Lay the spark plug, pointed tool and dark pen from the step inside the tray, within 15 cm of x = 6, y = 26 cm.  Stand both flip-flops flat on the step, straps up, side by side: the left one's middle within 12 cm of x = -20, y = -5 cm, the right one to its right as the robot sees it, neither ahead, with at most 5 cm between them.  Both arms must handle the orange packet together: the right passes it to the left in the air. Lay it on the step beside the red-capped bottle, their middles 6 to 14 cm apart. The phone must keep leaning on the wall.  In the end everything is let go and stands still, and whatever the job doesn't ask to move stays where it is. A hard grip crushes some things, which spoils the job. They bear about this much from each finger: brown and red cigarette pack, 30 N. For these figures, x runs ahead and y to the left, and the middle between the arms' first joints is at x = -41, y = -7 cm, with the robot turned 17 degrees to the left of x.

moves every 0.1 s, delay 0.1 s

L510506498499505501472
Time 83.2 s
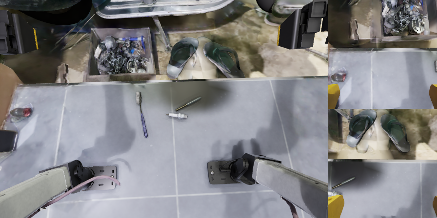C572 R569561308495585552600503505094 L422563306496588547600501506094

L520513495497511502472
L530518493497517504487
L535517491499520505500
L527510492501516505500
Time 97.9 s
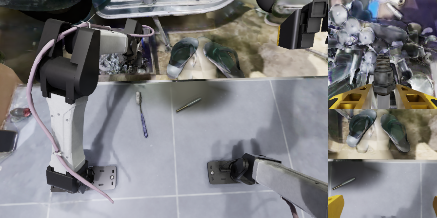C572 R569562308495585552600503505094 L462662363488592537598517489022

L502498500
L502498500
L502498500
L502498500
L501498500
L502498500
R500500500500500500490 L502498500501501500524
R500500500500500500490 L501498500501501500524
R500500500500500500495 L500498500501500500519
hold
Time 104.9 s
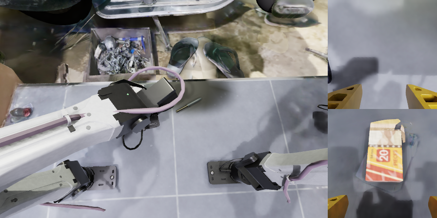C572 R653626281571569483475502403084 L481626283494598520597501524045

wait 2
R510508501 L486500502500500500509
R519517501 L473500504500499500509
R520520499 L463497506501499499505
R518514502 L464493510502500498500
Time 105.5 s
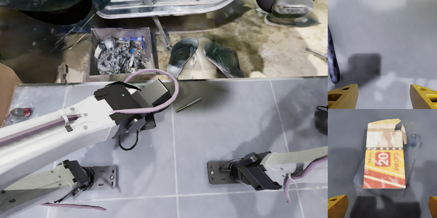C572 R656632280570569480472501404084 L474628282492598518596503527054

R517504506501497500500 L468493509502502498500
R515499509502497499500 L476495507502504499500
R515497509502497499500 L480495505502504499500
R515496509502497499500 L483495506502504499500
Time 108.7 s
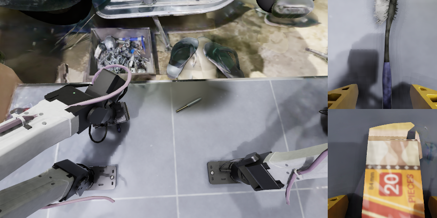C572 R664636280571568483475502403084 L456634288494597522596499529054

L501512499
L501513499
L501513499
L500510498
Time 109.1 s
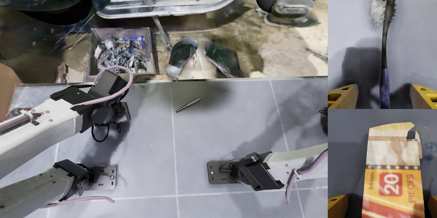C572 R664636280571568483475502403084 L456637289494597522596499529054

L500507497
L500505497
L500505497
L500505497
L500505497
L500505497
L500505497
L500505497
R500501500500500500495 L500505497498500501495
R500501500500500500495 L500505497498500501495
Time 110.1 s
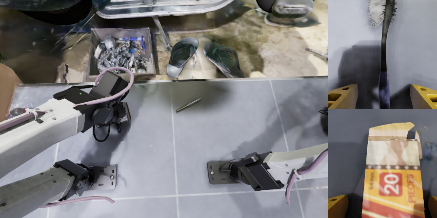C572 R664636280571569483475502403082 L456638289494597522596499529052

R499501499500501500494 L500504497498500501494
R499501498499501500494 L500504496497500501494
R499500498499501500494 L500504496497500501494
R500500497499501499494 L500504496497500501494
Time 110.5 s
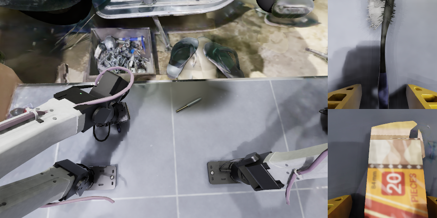C572 R664637281571569484475503403074 L456638289494597522596499529044

R500500497499501499494 L500504496497500501494
R499501497499501500494 L500504496497500501494
R499500497498501500494 L499504496497500501494
R499500496498501499494 L499504496497499501494
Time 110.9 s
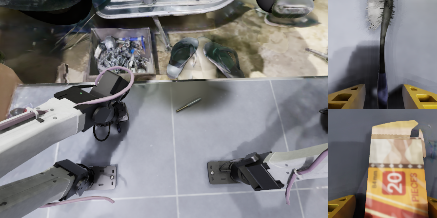C572 R664637281571569485475504403065 L456638290494597522596499529036

R500500497499501499494 L499504495498500501494
R500501496498501499494 L499504495498500501494
R500500496498501499494 L499504495497499501494
R500500497499501500494 L498504495497499501494
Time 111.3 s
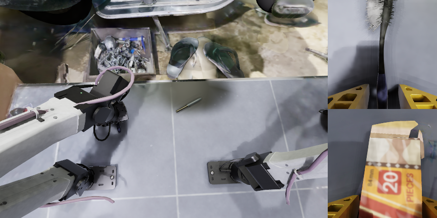C572 R664637281571569484475503403057 L456638290494597522596499529028

R500500497499501500494 L498504495498499501494
R500500498499501500494 L498504495498499501494
R500500498499501500494 L498504495498499501494
R500500498499501500495 L498504495498499501494
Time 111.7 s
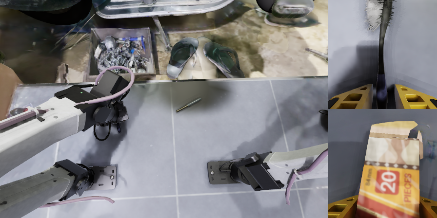C572 R664637281571569484475503403053 L457638290494597522596499529019

R500500499499501499495 L498504495498499501494
R500500499499501499507 L498504495498499501494
L497504495497499501495
L497504495497499501495
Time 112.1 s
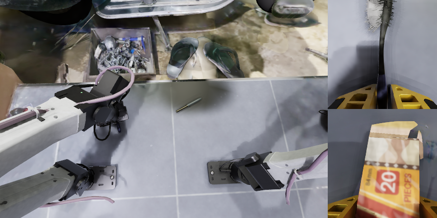C572 R664637280571569483475502403053 L457638290494597522596499530011

L498504494498500501495
L499504494498500501495
L498504494497500501495
L497504494497499501495
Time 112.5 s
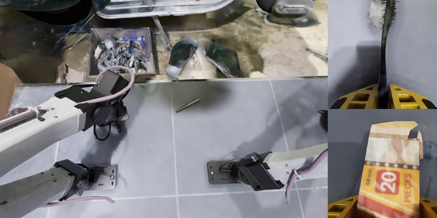C572 R664637280571568482474502403053 L457638290494597522596499530010

R498485501500497500500 L498496495498499501507
R495470501500495500500 L498487495
R483463505499488498500 L498477505498497500500
R476458512501481495500 L501467519501495499500
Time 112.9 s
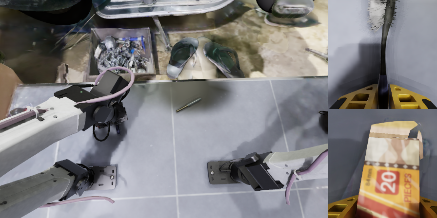C572 R660636277568571481477496403053 L455637286491598515595504530011

R483460515503482493500 L505468526505495497500
R482464521504481492500 L505475533506495497500
R475471521503480492500 L501482533504494498500
R470475521503480493500 L500485534503493499500
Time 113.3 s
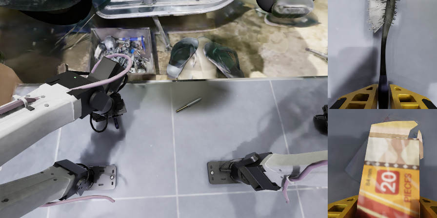C572 R650631279571570492494494400053 L455631294491598516594503535011

R469473522503480492500 L501485537504494498500
R469473522504480492500 L501487538504494498500
R468475521504481492500 L501488538503494499500
R468476522505480492500 L501488539503495499500
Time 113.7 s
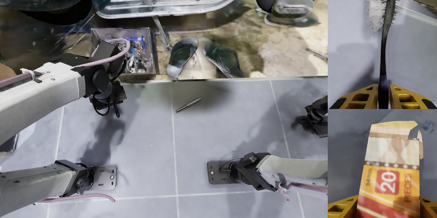C572 R636629281573568504514492401053 L454630304490598515591503541011

R467476522505480492500 L500488539504495499500
R467477521505481493500 L499488538504494499500
R466477521506481493500 L499489538503494499500
R464479520505481494500 L498490539503494499500
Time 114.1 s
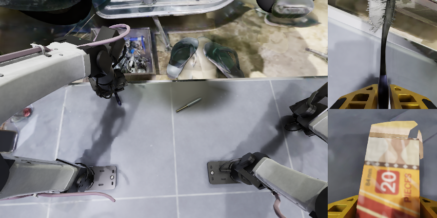C572 R624627285574565519532490406053 L454630314489598515589503545011

R464481519505481494500 L498490538504494499500
R464482519505482494500 L498491537504494499500
R463482518505482494500 L498492538504493499500
R465482516505483494500 L497493537503493499500
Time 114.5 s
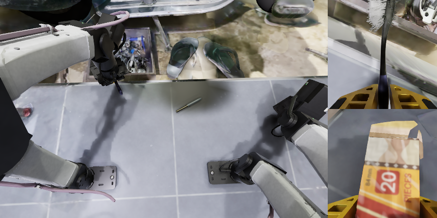C572 R609626288569564534552489415053 L453631324489598515587503549011

R465481515506484494500 L495495537503493499500
R463481515506484494500 L495496538504493499500
R465482514506485494500 L495497536503493499500
R465482514508486495500 L495499535503493500500
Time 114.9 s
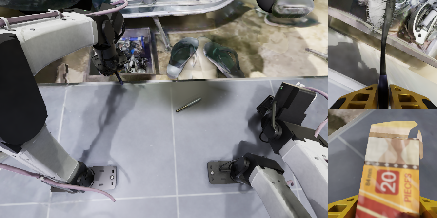C572 R596625291563562548569485429053 L451633334488598514584503554011

R464483514508487495500 L494501536503493500500
R465483513508488496500 L493502534503493500500
R465483513509488497500 L492504533503492500500
R463482513510488498500 L491506533504492500500
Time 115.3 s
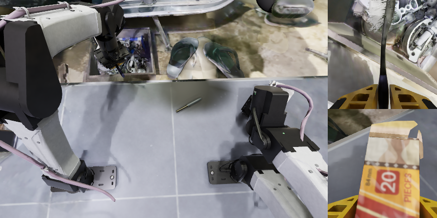C572 R583624294555559559581481444053 L449637343487598513581503559011

R464482512510489498500 L491506531504493500500
R464483512509489499500 L491509530503493500500
R462482514510488499500 L490510531504493500500
R463481514510489500500 L491511529504493500500
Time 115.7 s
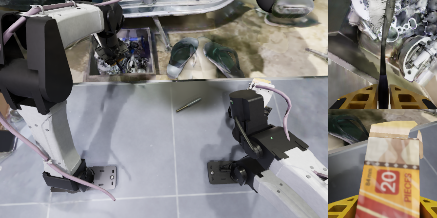C572 R569623296545556570589478460053 L447643350487598512577503564011

R461480515510488501500 L491513527504493501500
R458477518511487502500 L492514528504492501500
R457475519511487503500 L492513527505492501500
R455474520511487504500 L492512522505493501500
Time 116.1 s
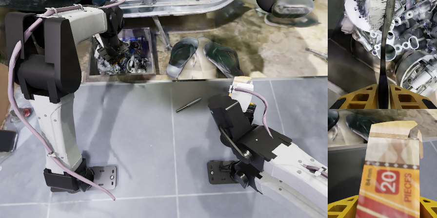C572 R558624297534554577594474477053 L445652355486599510574503568011

R451473521511486504500 L492509519505495501500
R452473520510486504500 L493506518505496501500
R451473519509485504500 L494506516504497501500
R450473518509484503500 L494506515504497501500
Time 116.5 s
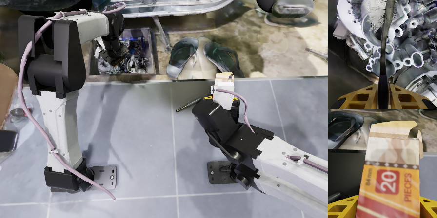C572 R545624300522551583596473492053 L444657356486599510572503570011

R450474518508484503500 L494505514505497501500
R449475517508483503500 L495501514505497501500
R446475517507482503500 L495500512504498501500
R447476515506481503500 L494500509502498501500
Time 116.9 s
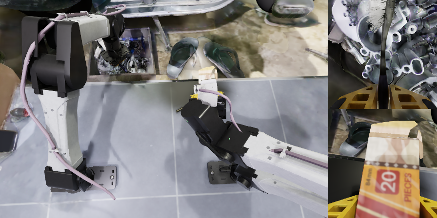C572 R533623303508547588596472506053 L444658358486598511571502570011

R445477515506480503500 L494501509502498501500
R442477514506479504500 L494500509503498501500
R443477513505480503500 L494501509503498502500
R442477513505479504500 L494501509502498502500
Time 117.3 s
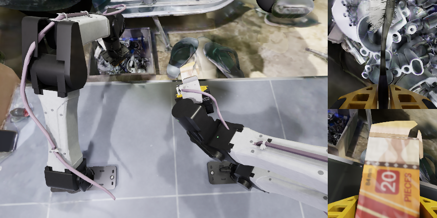C572 R520622305493546589592469523053 L444658358486598512571502570011

R443475513506480505500 L495501508502498501500
R446476512505481505500 L495501505
R454476509505484505500 L496501503
R458476508505486506500 L496501503
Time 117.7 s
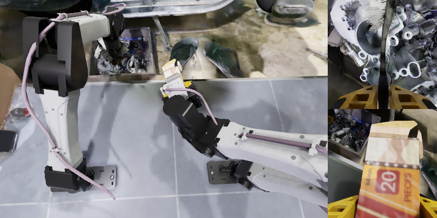C572 R509622308480545587587468537053 L444658359486598513571501571011

R461475508505487506500 L496501503
R463474508505488507500 L497501500
R466473508505490507500 L497501499
R468474507505491508500 L498501499
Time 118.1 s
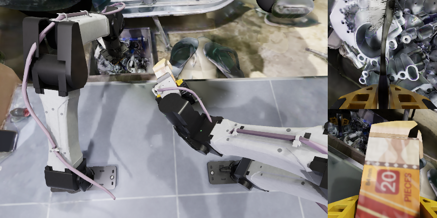C572 R503623309473545585583466544053 L443658360486598514570500571010

R469473507505492508500 L498501499
R470473507505492508500 L498501499
R470473507505492509500 L498501499
R471473507505492509500 L498501499
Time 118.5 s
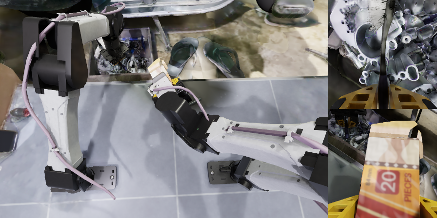C572 R500623309469545584581466548053 L443658360486598514570500571010

R474473506504494508500 L498501499
R477473506504495508500 L498501499
R479473506505496509500
R481475505504496508500
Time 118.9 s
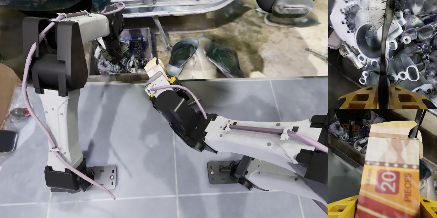C572 R499622309467544584580466549053 L443658360486598514570500571010

R481475504504496508500
R481475504504496508500
R484478504504497507500
R490483503503498506500
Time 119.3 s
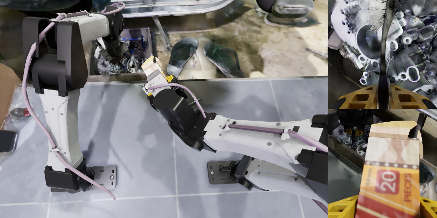C572 R495619310464541584580468551053 L443658360485598514570501571010

R495488501502499504500
R498492500
R499493501
R499496501
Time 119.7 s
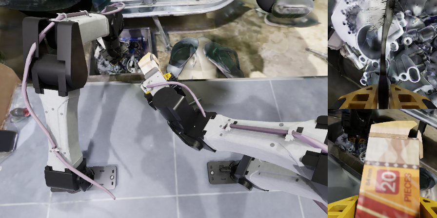C572 R494617310462539584580470551053 L443658360485598514570501571010

R500498500
hold
hold
hold
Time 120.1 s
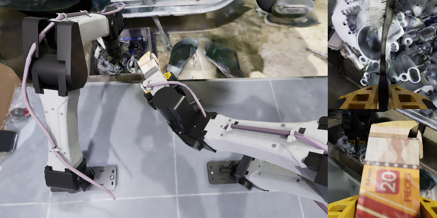C572 R494616310461539584581470551053 L443658360485598514570501571010

hold
hold
L501500499500500500535
L501500499500500500535
L504501500501500499519
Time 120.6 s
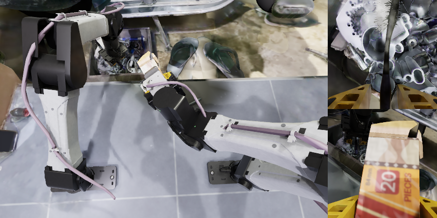C572 R494616310461539584581470551053 L441658360483598513569502572044

L508503499
L508503499
L508503498
L509496497
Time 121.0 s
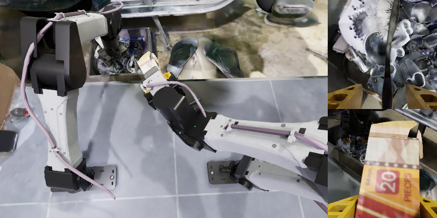C572 R494616310461539584581470551053 L440658360483598514569502572044

L510489496
L513477493499502498500
L515464491499502497500
L522446488500505493500
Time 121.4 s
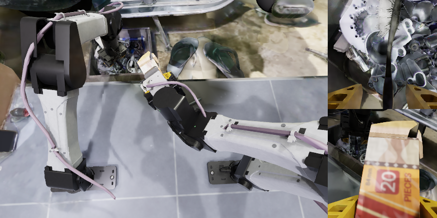C572 R494616310461539584581470551053 L440658357482598509569506573045

L530426490504507489500
L529429498507507489500
L534425495508509488500
L539428484505511486500
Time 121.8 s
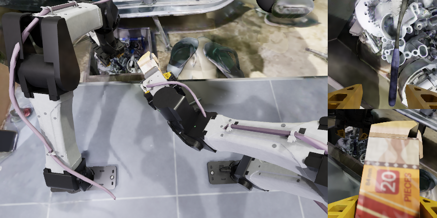C572 R494616310461539584581470551053 L442645355488599509569502572045

L547426473504513484500
L542438483506511486500
L543437480506511486500
L544438473503512486500
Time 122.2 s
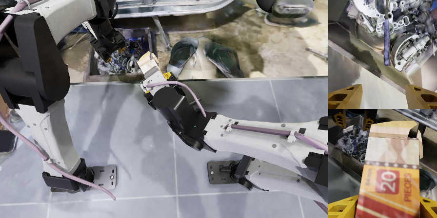C572 R494616310461539584581470551053 L449631349497599510573495568045

L548431465503513484500
L542441477506511486500
L542438475506511485500
L542438468504512485500
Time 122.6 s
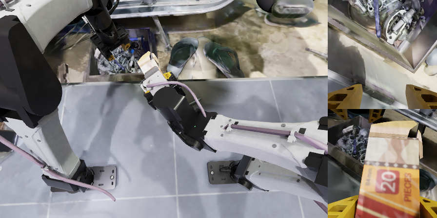C572 R494616310461539584581470551053 L458619342506599509576489564045

L548433462504513483500
L542441473507512485500
L543438472508512484500
L537455475506510486500
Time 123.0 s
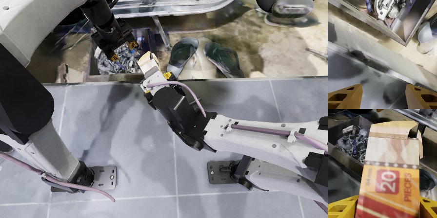C572 R494616310462539584581470551053 L466608334516598508579483559045

L535465478506509487500
L531473481506508489500
L526479481505507490500
L525481482504507491500
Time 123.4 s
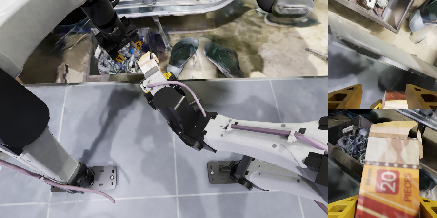C572 R494616310462539584581470551053 L472606331521597508580478556045

L524479483504506491500
L524478484505506491500
L523477483505505491500
L521476484505505492500
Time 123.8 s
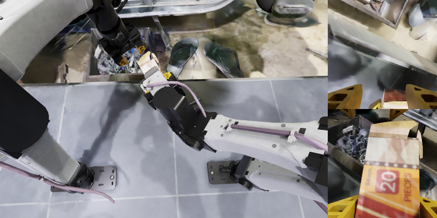C572 R494616310461539584581470551053 L474608329523597507581477554045

L519475486505504492500
L518475488505504493500
L517475488504504493500
L517474488504504493500
